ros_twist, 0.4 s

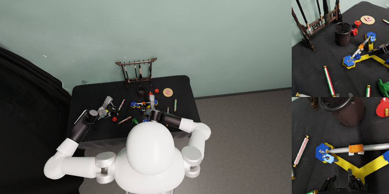R 479 31 57, 57 39 -72, 0 -88 -48, 20. L 449 256 152, 50 -50 -71, -71 -71 0, 20. Camera 0 -2 1267, 44 0 -90, -5 -100 -2

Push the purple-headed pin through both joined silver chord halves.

right_twist: {linear: {x: -0.016, y: -0.008, z: 0.003}, angular: {x: -0.37, y: -0.14, z: 0.61}}
right_gripper: {position: 0.020}
left_twist: {linear: {x: 0.000, y: 0.000, z: 0.000}, angular: {x: 0.00, y: 0.00, z: 0.00}}
left_gripper: {position: 0.020}
